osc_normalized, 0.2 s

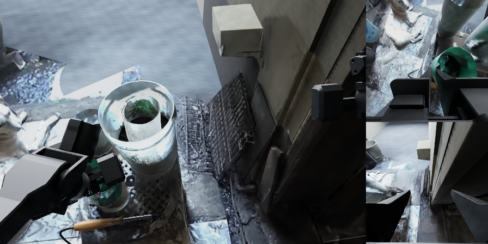R 353 -307 276, 74 1 -67, 0 -100 -2, 86. L 312 235 107, 40 14 -91, 33 -94 0, 3. Camera 13 52 700, 60 -8 -80, -14 -99 0

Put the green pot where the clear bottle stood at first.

[0.000, 0.000, 0.000, 0.000, 0.000, 0.000, -1.00, -0.168, -0.130, 0.164, 0.053, 0.005, -0.059, 1.00]
